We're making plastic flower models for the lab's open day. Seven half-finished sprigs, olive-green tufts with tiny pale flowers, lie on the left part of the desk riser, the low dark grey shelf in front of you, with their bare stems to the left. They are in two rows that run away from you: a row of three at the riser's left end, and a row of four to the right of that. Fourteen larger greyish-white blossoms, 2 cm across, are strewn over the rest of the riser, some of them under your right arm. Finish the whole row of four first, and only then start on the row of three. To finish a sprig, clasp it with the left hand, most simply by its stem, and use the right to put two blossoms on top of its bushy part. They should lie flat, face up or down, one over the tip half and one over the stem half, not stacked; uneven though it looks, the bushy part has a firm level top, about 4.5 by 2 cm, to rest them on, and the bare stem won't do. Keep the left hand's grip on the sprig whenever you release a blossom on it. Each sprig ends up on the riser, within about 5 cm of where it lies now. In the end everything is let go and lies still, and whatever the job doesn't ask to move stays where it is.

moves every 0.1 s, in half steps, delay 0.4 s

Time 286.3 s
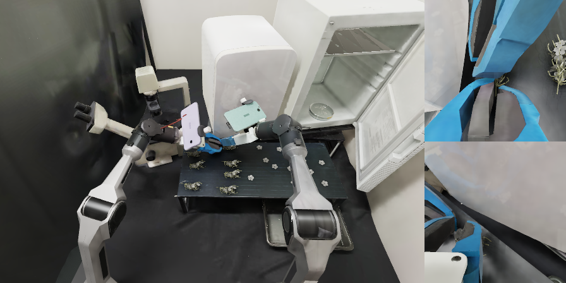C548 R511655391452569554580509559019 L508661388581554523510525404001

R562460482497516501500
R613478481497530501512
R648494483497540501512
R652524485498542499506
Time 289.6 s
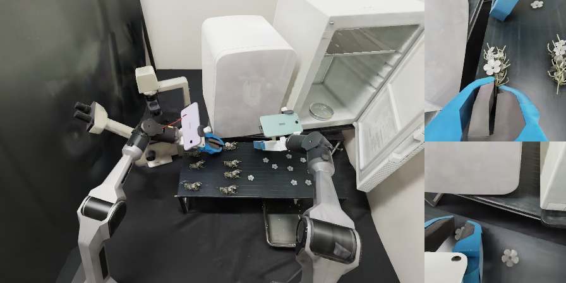C548 R546661392473568568596510528018 L508661388581554523510525404001

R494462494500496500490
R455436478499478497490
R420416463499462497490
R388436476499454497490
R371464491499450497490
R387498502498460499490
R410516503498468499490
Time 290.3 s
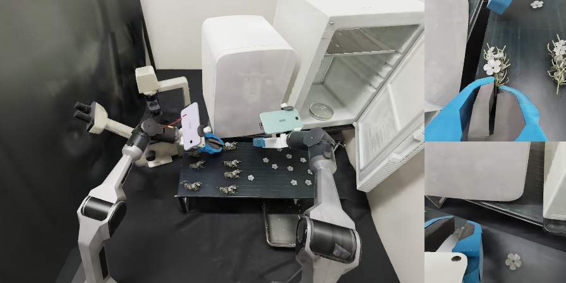C548 R541653391468568566593509536018 L508661388581554523510525404001

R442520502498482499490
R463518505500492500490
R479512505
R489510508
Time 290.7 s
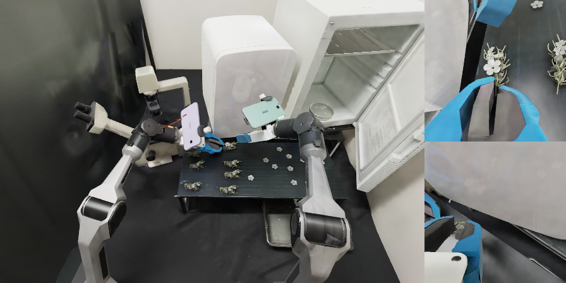C548 R522651391454568556582509557018 L508661388581554523510525404001

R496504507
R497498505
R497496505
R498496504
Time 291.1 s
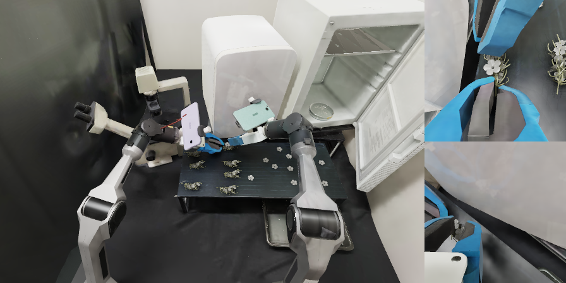C548 R518655391452569554580509559018 L508661388581554523510525404001

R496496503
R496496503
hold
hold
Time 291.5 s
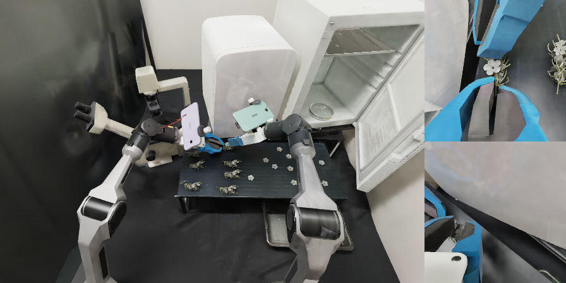C548 R518655392452569554580509559018 L508661388581554523510525404001

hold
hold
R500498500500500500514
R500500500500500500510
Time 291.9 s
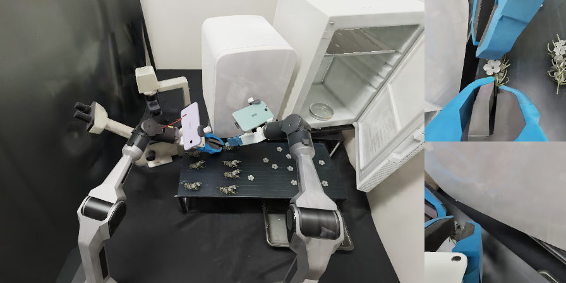C548 R517655392452569555580509559018 L508661388581554523510525404001

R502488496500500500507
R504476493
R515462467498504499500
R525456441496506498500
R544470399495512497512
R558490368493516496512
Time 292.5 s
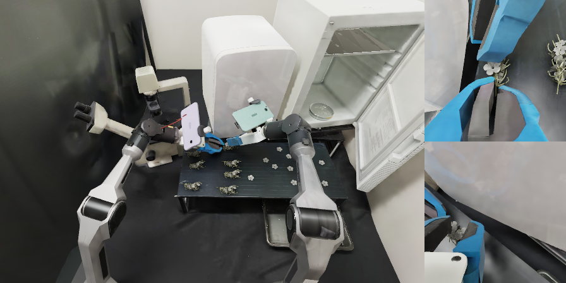C548 R517653392452568555580508560028 L508661388581554523510525404001

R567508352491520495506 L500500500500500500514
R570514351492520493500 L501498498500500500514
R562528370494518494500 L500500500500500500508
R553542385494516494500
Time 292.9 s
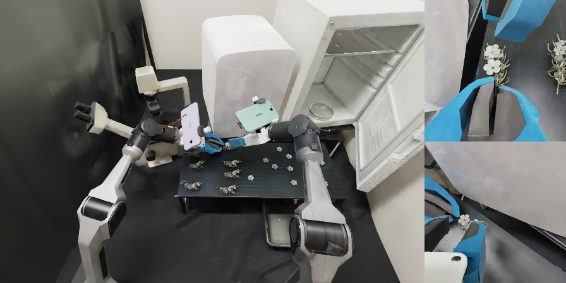C548 R521648379454569556583510555038 L508661388581554523510525404001

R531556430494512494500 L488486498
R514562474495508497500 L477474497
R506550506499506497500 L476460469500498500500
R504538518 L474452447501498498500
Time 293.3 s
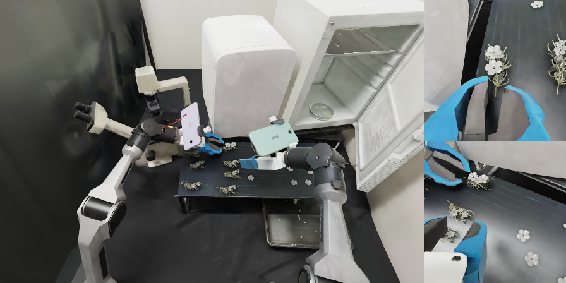C548 R531651358462571559589510545038 L508661388581554523510525404014

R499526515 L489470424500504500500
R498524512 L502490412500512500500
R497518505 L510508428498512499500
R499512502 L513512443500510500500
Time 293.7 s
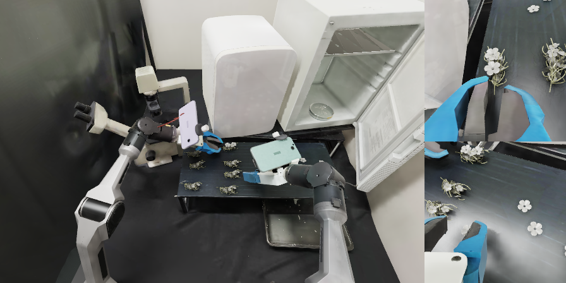C548 R532659355465573559591509541038 L506656384581554523510525404014

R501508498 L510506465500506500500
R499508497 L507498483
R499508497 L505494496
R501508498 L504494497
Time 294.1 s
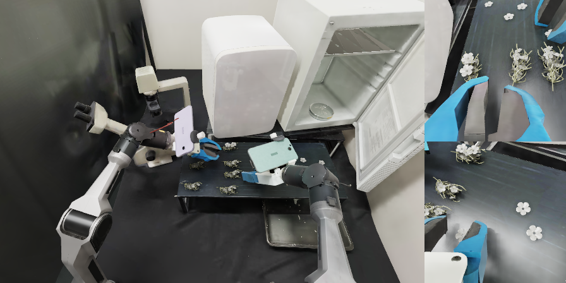C548 R532661357466572560591509541038 L505655372582555518506524403014

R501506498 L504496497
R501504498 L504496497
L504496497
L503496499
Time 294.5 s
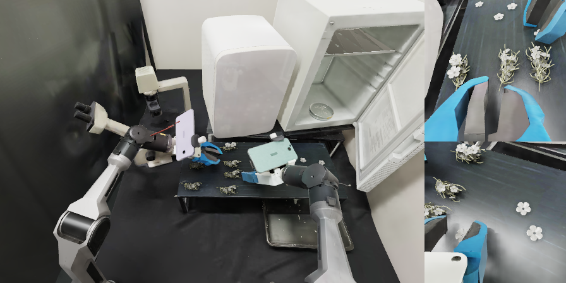C548 R532662357466573560591509541038 L506656371582555517505523403014

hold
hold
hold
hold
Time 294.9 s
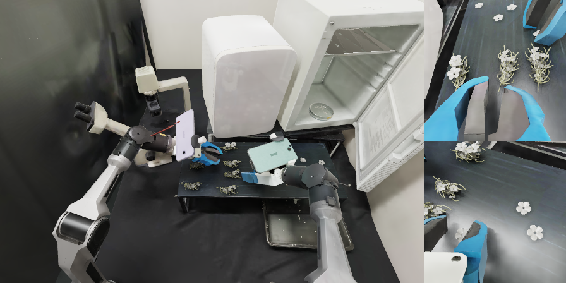C548 R532662357466573560591509541038 L506655370582554518505524403014

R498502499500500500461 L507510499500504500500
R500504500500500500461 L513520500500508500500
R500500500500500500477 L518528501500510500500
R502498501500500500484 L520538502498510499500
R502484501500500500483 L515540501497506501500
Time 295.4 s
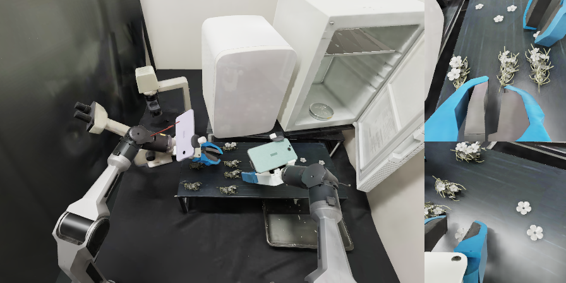C548 R532662356466573559591509541024 L506655370582554518505525403014

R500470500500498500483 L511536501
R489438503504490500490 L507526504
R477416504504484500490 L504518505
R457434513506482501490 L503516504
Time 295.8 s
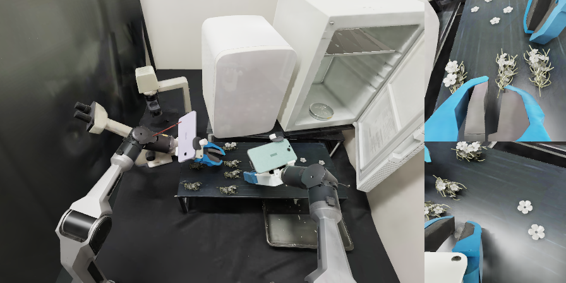C548 R532662356465573559590509542017 L509658370583553514500526403014

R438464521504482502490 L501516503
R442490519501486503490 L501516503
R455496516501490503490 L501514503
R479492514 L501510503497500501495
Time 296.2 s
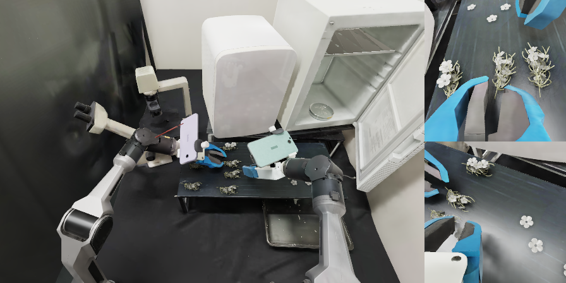C548 R529651359461570559587508548017 L509659370583553514500526404014

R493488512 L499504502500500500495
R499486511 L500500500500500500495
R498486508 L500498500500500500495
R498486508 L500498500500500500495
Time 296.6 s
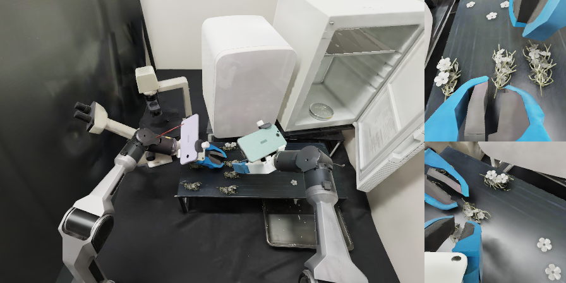C548 R520652360456571555583509555017 L510661370583554514500525403012

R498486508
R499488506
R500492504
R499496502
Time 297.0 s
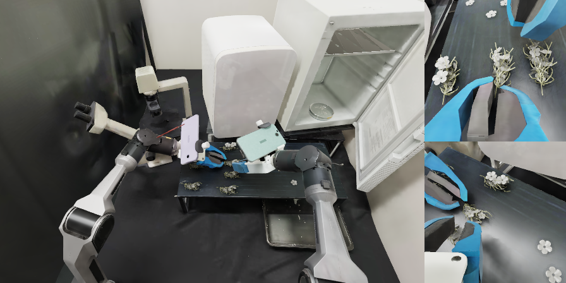C548 R520652361456571555583509555017 L510661370583554513500525403003

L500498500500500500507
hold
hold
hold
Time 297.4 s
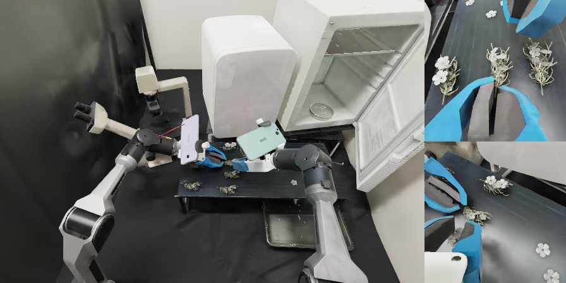C548 R520651361456570557584508554017 L510661370583554513500525403002

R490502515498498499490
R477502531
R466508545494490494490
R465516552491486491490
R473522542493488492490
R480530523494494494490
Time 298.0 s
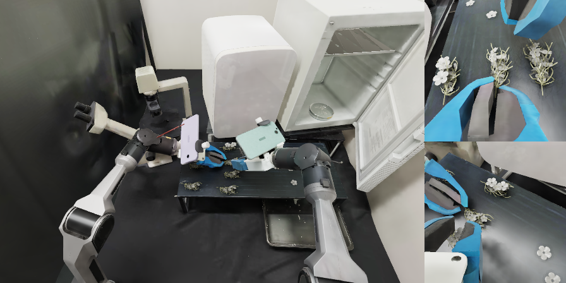C548 R518650364455570556583509555017 L510661370583554514500525403002

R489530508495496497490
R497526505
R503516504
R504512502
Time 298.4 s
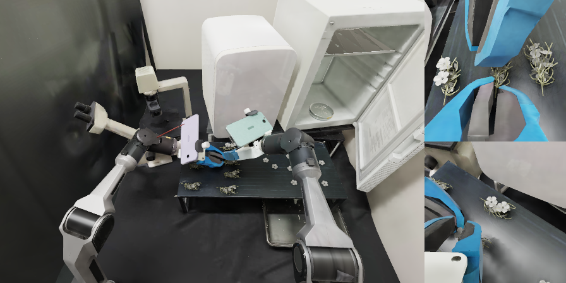C548 R512652372454572552580509560017 L510661370583554514500525403002

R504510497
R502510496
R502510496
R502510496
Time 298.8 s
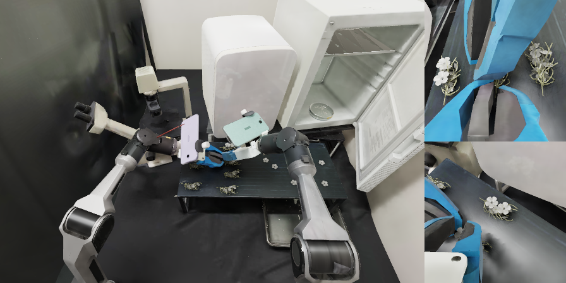C548 R511654373454572551580509559017 L510661370583554514500525403002

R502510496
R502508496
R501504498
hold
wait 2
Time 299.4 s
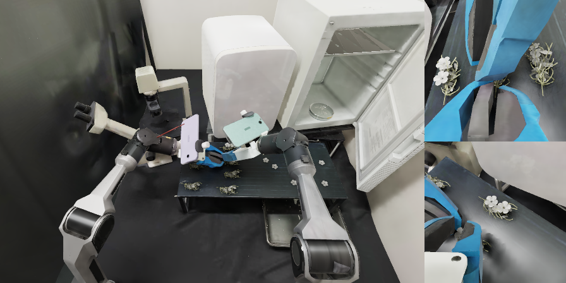C548 R512655373454573550580509560017 L510661370583554514500525403002

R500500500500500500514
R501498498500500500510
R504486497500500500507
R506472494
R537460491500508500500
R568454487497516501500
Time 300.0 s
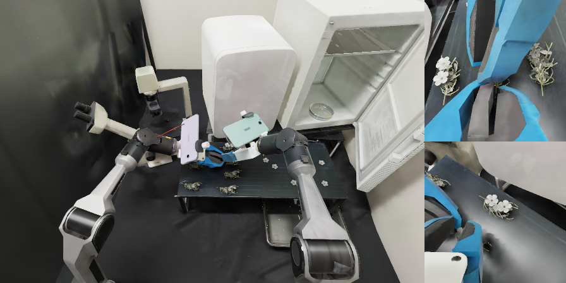C548 R511655373454573550580509560027 L510661370583554514500525403002

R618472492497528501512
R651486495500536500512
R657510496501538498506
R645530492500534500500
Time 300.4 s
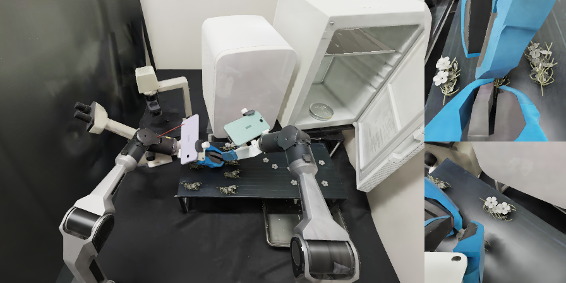C548 R515652372455573551581509558027 L510661370583554514500525403002

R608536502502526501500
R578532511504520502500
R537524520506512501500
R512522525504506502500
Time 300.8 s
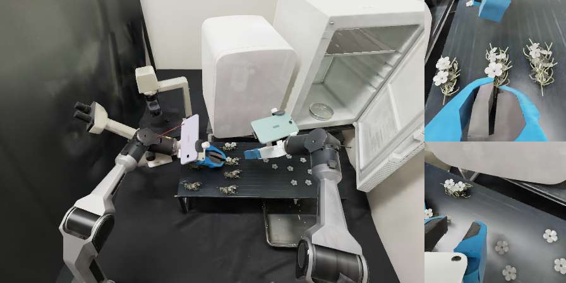C548 R540654372468575558591509539038 L510661370583554514500525403002

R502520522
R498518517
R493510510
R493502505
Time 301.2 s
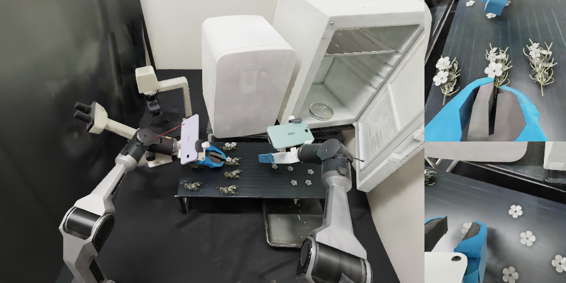C548 R550659374473574562595508532038 L510661370583554514500525403002

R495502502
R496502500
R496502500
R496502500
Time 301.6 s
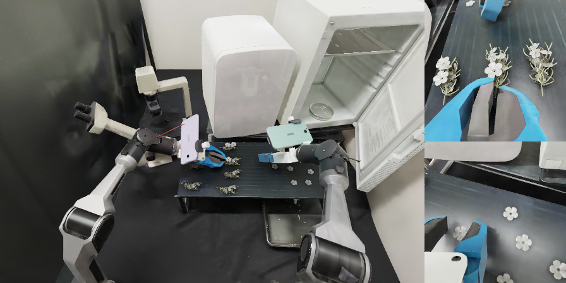C548 R550661376473574562595508531038 L510661370583554514500525403002

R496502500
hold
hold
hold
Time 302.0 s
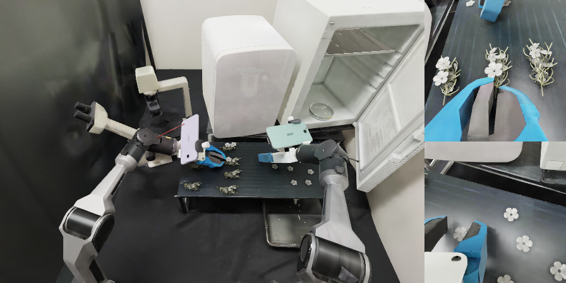C548 R550661376473573562595508531038 L510661370583554514500525403002

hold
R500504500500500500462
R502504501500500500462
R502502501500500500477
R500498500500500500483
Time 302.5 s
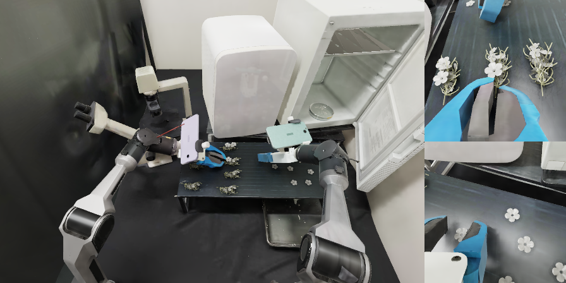C548 R550661376473573562595509531038 L510661370583554514500525403002

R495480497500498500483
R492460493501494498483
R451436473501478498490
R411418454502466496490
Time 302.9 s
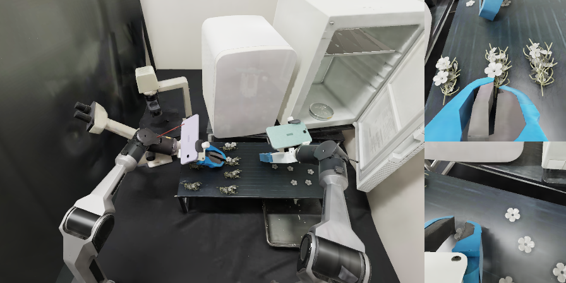C548 R549662376472573562595509531017 L510661370583554514500525403002

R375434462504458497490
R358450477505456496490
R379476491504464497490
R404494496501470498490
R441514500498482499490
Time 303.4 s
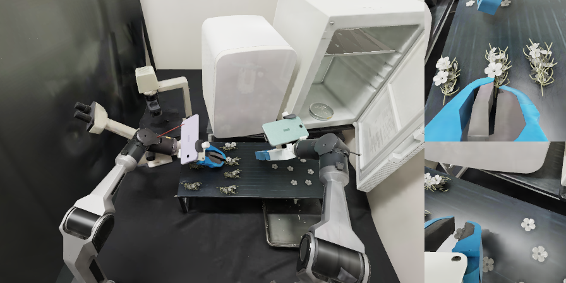C548 R538653373463573557589509545017 L510661370583554514500525403002

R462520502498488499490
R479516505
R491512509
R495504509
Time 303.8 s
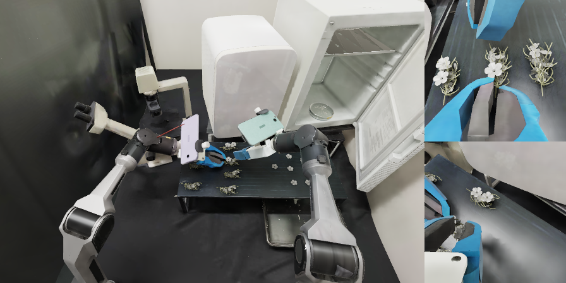C548 R520652372454573550579509561017 L510661370583554514500525403002

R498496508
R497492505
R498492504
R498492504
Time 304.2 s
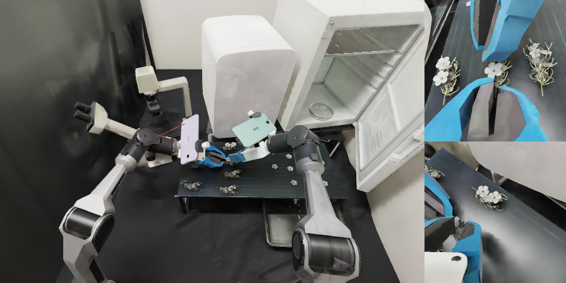C548 R518656372453574548578509562017 L510661370583554514500525403002

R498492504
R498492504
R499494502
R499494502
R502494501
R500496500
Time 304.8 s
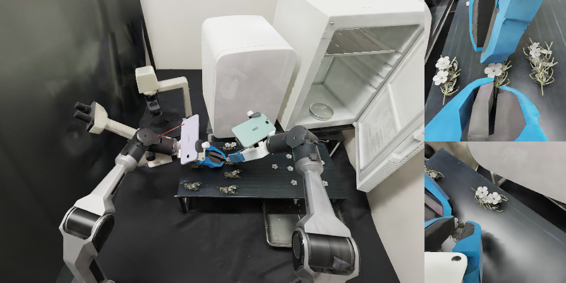C548 R517656373453574548578509563017 L510661370583554514500525403002

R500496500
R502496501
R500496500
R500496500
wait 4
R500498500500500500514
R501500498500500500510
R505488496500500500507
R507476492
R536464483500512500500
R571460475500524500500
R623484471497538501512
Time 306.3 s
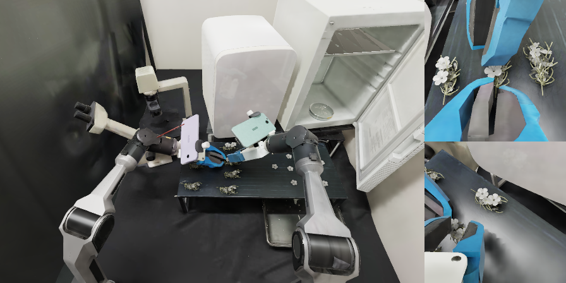C548 R517655373453573549577508563027 L510661370583554514500525403002

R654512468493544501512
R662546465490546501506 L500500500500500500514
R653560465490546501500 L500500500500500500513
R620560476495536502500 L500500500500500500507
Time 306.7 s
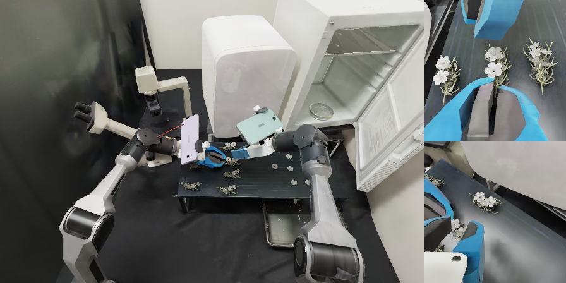C548 R526646371457571557583506555032 L510661370583554514500525403002

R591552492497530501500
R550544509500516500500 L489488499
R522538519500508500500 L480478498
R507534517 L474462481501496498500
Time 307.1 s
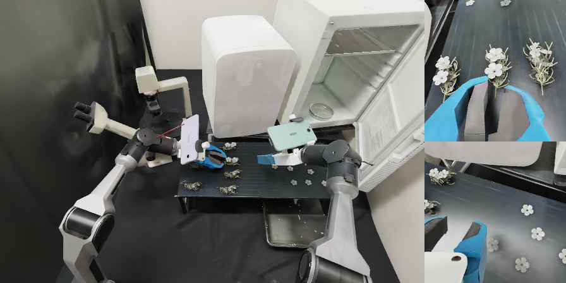C548 R551654366473573562595509531038 L510661370583554514500525403014

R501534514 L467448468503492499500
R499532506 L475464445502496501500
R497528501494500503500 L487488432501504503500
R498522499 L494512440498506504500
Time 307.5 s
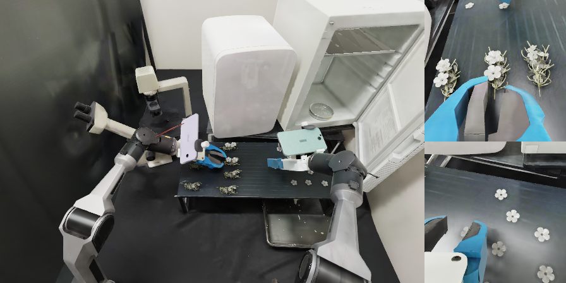C548 R557657368478572566597507524038 L509659369584553513499524403015

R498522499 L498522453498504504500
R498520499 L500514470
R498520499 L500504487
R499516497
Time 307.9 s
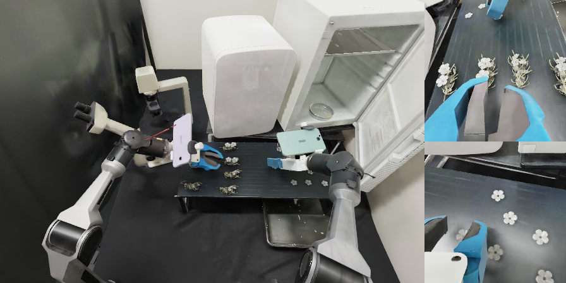C548 R557659369478572566597507524038 L506654361583553514501525403015

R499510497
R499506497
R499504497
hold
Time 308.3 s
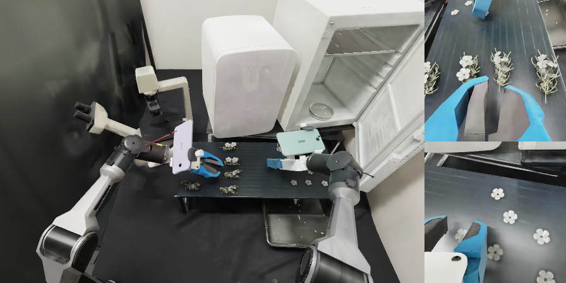C548 R557661369477573565597509524038 L506656357583554512499523403015

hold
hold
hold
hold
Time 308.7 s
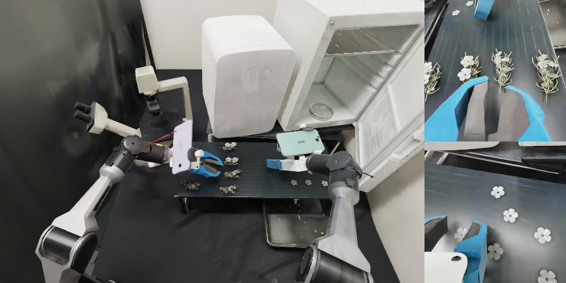C548 R557661369477573564597509524038 L506655357583554513499524403015

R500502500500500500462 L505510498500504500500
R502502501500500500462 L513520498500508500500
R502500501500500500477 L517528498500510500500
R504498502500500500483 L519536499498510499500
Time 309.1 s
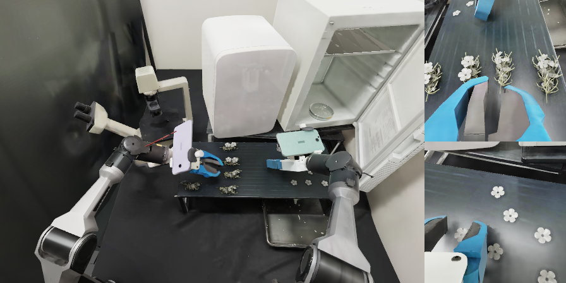C548 R557661369477573564597509524038 L506655357583554513499525403015

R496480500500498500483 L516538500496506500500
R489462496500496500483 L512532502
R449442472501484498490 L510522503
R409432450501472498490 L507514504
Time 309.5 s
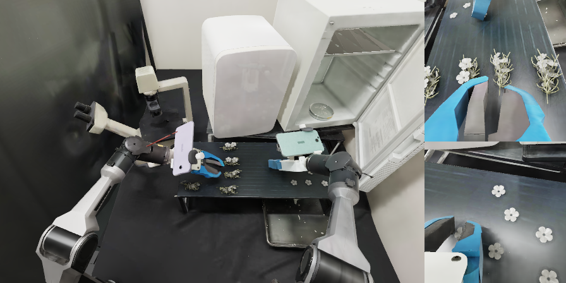C548 R557662369477573564597510524018 L507657357584554511495527404015

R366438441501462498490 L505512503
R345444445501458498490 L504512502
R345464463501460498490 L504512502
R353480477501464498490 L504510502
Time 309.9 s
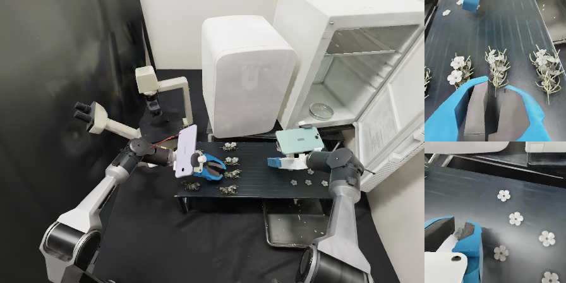C548 R551656366473573562595510530018 L509660357584554510494527404015

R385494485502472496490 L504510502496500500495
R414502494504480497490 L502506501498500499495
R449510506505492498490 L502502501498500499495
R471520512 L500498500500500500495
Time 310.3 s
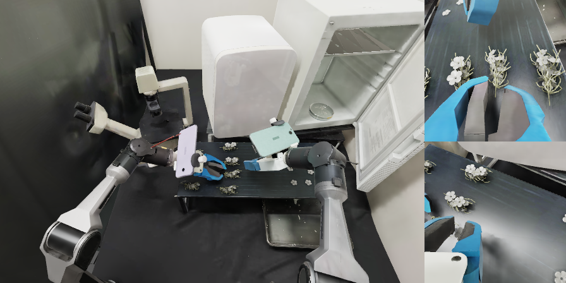C548 R524651359458574553584510553018 L509661357584554509494526404015

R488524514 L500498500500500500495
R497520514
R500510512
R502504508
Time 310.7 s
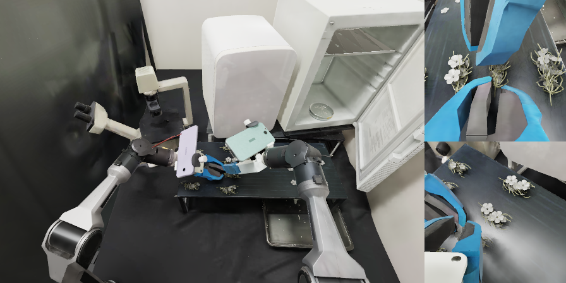C548 R512652358453573549579509561018 L509662357584554509494525403005

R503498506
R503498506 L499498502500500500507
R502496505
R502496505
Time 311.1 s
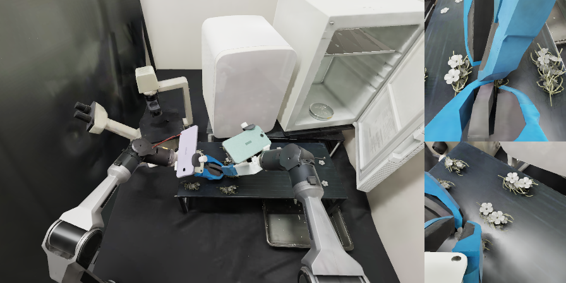C548 R511656359454574550580509560017 L509662357584554509494525403002

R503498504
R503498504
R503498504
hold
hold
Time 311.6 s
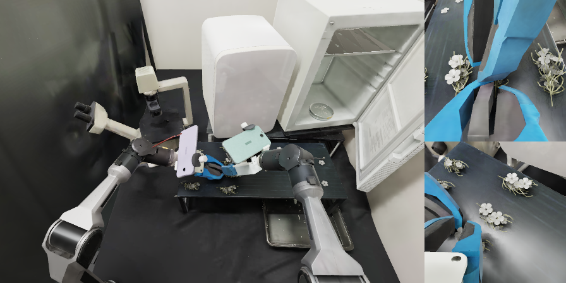C548 R511655359454573550580509560017 L509661357584554509494525403002

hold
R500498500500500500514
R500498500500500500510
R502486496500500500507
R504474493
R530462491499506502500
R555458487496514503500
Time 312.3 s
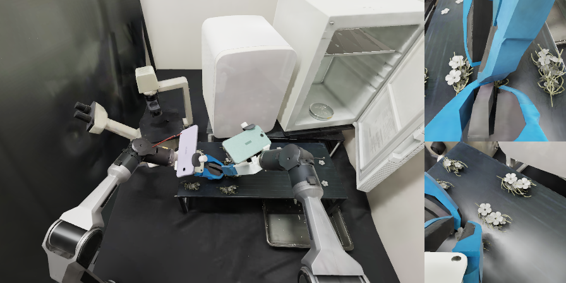C548 R511656359455573551580508560027 L509661357584554509494525403002

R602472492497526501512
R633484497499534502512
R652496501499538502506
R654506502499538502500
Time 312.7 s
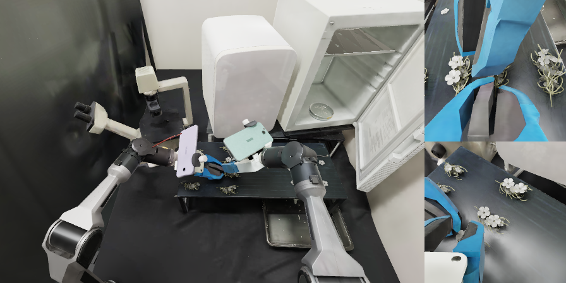C548 R515651360456573552581508558027 L509661357584554509494525403002

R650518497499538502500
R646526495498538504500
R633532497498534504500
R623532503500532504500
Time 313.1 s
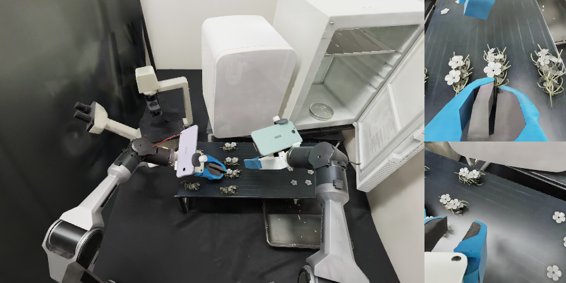C548 R540649362469573561592507538038 L509661357584554509494525403002

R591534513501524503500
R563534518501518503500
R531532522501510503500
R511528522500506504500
